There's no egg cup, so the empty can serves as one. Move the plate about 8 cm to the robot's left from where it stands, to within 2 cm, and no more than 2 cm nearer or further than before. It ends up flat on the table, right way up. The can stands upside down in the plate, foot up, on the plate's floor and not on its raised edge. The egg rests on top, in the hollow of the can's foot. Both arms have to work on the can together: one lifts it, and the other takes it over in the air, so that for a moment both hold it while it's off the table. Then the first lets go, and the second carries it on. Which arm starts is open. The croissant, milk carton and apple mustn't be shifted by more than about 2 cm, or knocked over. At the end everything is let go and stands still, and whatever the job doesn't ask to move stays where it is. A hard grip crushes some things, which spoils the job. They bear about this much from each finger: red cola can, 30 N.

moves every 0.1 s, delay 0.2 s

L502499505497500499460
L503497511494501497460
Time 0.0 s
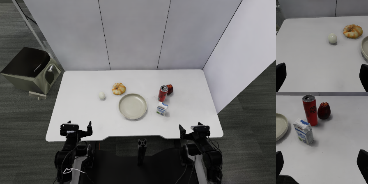C558 R574708329487550585599504513100 L426705331498547588600505500100

L508495523489501495460
L512489533485501492473
L517489540484502491486
L519492542484502492500
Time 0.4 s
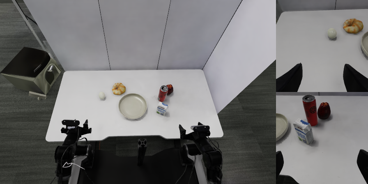C558 R574708329487550585599504513100 L426706335499556583600502500050

L517495535488502494500
L518500535489500496500
L518503537489498497500
L520505537488499497500
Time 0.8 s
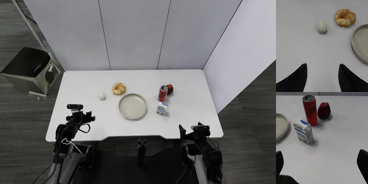C558 R574708329487550585599504513100 L432705346507571570600493497041

L523509536488499497500
L525512535489500497500
L527515534489500497500
L528518532489500498500
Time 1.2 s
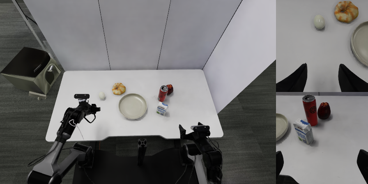C558 R574708329487550585599504513100 L437709357506581558600492500041

L529520531490499499500
L530522529490499499500
L529525527490499500500
L528526525491500501500
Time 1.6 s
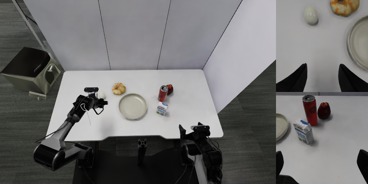C558 R574708329487550585599504513100 L445717366506590544600492502041

L528528523492500501500
L528530520492500501500
L528531518492499502500
L527532517493499502500
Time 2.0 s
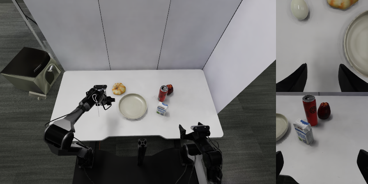C558 R574708329487550585599504513100 L454729374504595531600495504041

L525530514494499502500
L522527511495500502500
L519522509496500502500
L517518508497500501500
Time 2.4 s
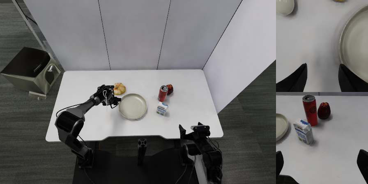C558 R574708329487550585599504513100 L460739377501597522600498505041

L514514507498500501500
L511509506
L510507505
L509506506500500500500
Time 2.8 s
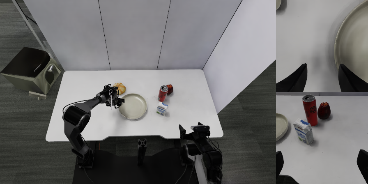C558 R574708329487550585599504513100 L464745378499599517600501505041

L510506506
L510506505499500500500
L509506504
L508506504
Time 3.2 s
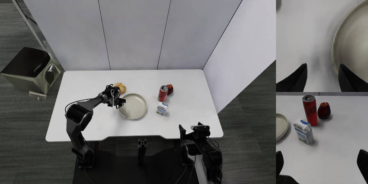C558 R574708329487550585599504513100 L466748379498599516600501506041

L507504503
L507501503
L506499503
L506499503
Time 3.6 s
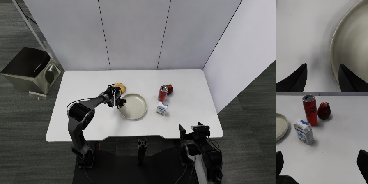C558 R574708329487550585599504513100 L466750379497599515600502506041

L505499503
L505499503
L504499503
L503499502
hold
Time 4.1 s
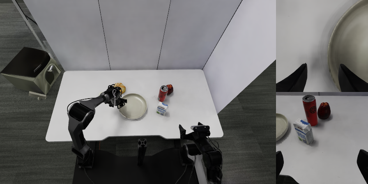C558 R574708329487550585599504513100 L467750380498599515600501506041

hold
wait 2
L501506502499500501495
L503511504499500501495
L503516505499500501492
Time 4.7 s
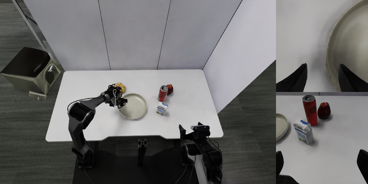C558 R574708329487550585599504513100 L468750380498599516600501506040

L503517505499501500492
L502515505500501500492
L501512505
L501510504
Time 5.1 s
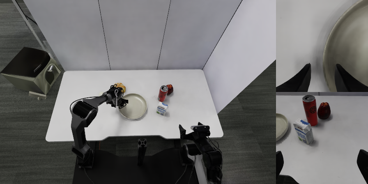C558 R574708329487550585599504513100 L469756381497599514600502505028

L499507503
L499507503
L498507502
L497508502
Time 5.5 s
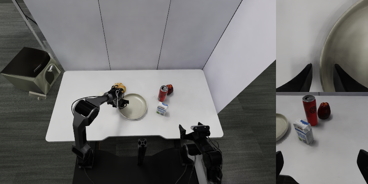C558 R574708329487550585599504513100 L470758382498599514600502505027

L497507502
L496506501499499501495
L496504500499499501495
L496502500500499501492
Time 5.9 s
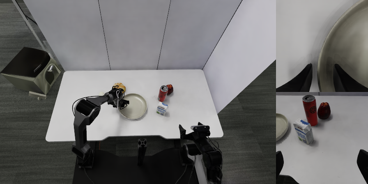C558 R574708329487550585599504513100 L470760383498599515600501504026

L496500500500499500492
L496500500500499500492
L496500500500500500493
L497500499500500500494
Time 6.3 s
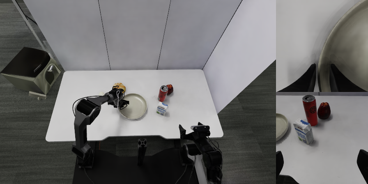C558 R574708329487550585599504513100 L470761383498599514600502505014

L498500499500500500495
L498500499500500500495
L498500499500500500495
L499500499499500501495
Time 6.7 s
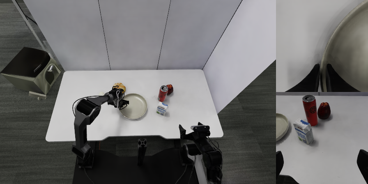C558 R574708329487550585599504513100 L470761383498599515600502505007

L499500499499500501495
L499500499499500501506
hold
hold
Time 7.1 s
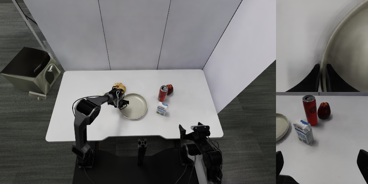C558 R574708329487550585599504513100 L470761383498599515600501505006

hold
L493500499
L487500498
L474500495
L467501493
L472502493
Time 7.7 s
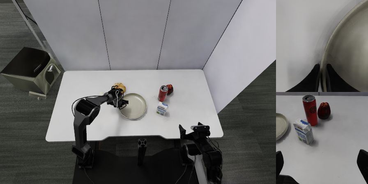C558 R574708329487550585599504513100 L467760383497599515600502505006

L476502493
L479502493
L480502493
L483502494
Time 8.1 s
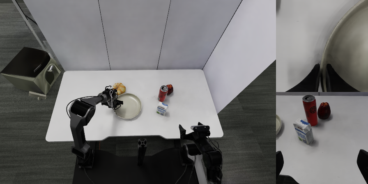C558 R574708329487550585599504513100 L459760382497599515600502506006

L486502494
L490502494
L491502494
L491502494
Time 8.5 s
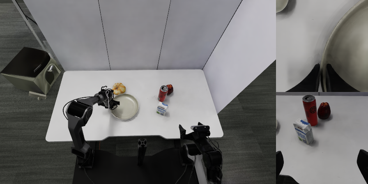C558 R574708329487550585599504513100 L454760381497599515600502506006

L490502494
L490503495
L492503495
L495503495
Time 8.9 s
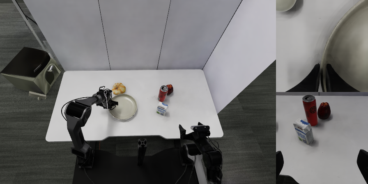C558 R574708329487550585599504513100 L451760380498599515600502506006

L497503495
L498502496
L499502496
L499502496
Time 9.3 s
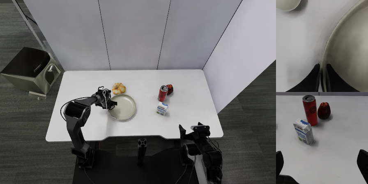C558 R574708329487550585599504513100 L450760380498599515600501506006

L499502496
L499502497
L500502498
hold
hold
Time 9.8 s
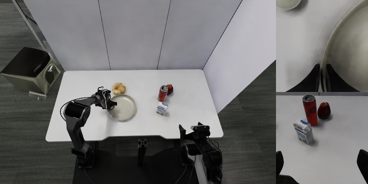C558 R574708329487550585599504513100 L450760380498599515600501506006

R499497505498499500488 L500500499500501500521
R498493510497499500488 L500500499500500500521
R497486523494498499494 L500496501500499500512
R495478533494497499500 L500491503
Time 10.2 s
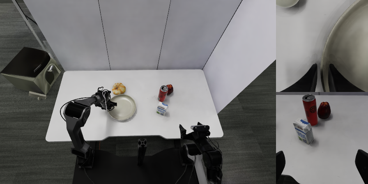C558 R574709330486553584599504514089 L449761379498599514600502504025

R496480528496498499500 L500490504
R496482532496499498500 L501478506502498498540
R495485536495499498500 L502467507503498497540
R495486535496498498500 L502465507503498497540
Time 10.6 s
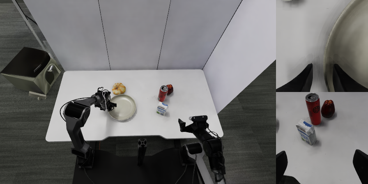C558 R572705337483559579598505517089 L449760377497599512600503504032

R493489538496498498500 L505467504502494494527
R491491541496497498500 L507470501501491492514
R491493538496498498500 L508474501501491491500
R489496539497498498500 L511477500501489489500
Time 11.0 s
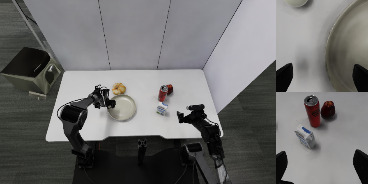C558 R570702348484566574598504518089 L449752377499599512600501506083

R488499541496498498500 L513480499501487487500
R491501537497498498500 L512482499501487488500
R490504538497498498500 L513482498501487487500
R488507539497498497500 L513483496500486487500
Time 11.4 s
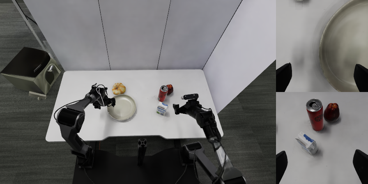C558 R566703359483571568598504520089 L451746376507599511598491516084

R489507536498498497500 L512485496499486488500
R488509536498498498500 L513484496499486487500
R487512537497498498500 L514482495498485486500
R488511534498498498500 L513483496499487487500
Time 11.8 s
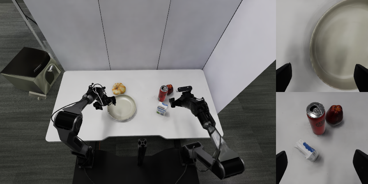C558 R562707371483576563597503523089 L455742374519598512593479529084

R487515534498498498500 L513482497499487486500
R487517533498498497500 L513481497499487486500
R488516531498498498500 L513482498499487486500
R489515527499498498500 L512482498499488487500
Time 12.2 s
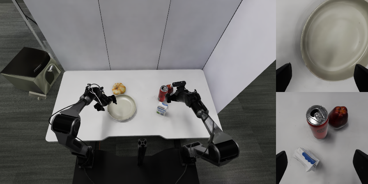C558 R558713380484580558597502524089 L458738372528595513587469539084

R490513523500498498500 L511484499499490489500
R491510520500498499500 L509485500499491490500
R493508517 L508486500499492491500
R495505515501499499500 L507488501500493493500
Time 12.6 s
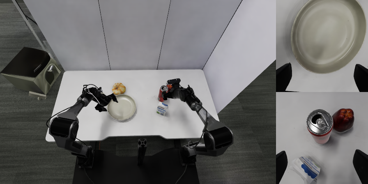C558 R555719387484583554596502526089 L461734371538591515578460548084

R495503512 L506490501500494494500
R496502511501499499500 L505490501500495495500
R496502511 L505490501500495495500
R497503512 L505490502500494495500
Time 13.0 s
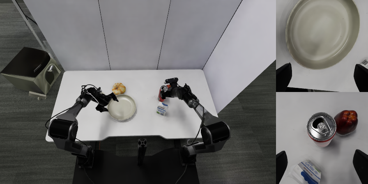C558 R553722390484584553596501527089 L462732371542589516573456552084

R496503512501499499500 L505490501500494494500
R497501510 L504491502500495495500
R498499508 L503493502500496496500
R499498506 L502494502500497497500
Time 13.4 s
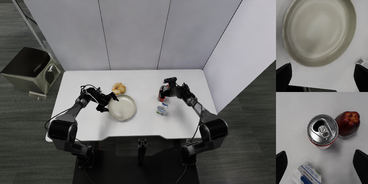C558 R552724392484584552596501528089 L463730371545588517570454554084

R499498505 L502494502500497498500
R500498504 L502494502500498498500
R500498503 L502494502
L502495502
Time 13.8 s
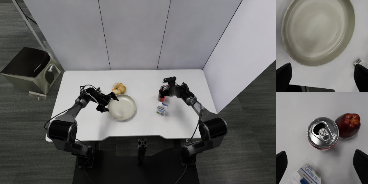C558 R552724393484584552596501528089 L464730370546587517569453556084

L501495503
L501496503
L501497503
L500498502
